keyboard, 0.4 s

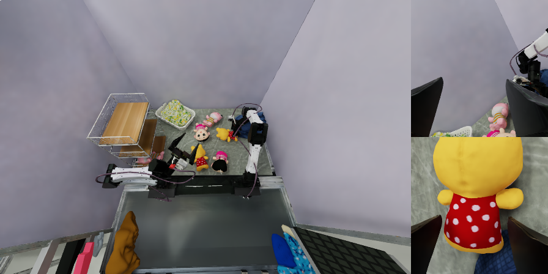R 247 897 596, -69 72 -11, 5 20 98, 86. L -69 543 306, 62 -53 58, 78 49 -39, 85. Camera 971, 1 86 52, 100 -1 0

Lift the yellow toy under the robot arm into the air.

R> f1
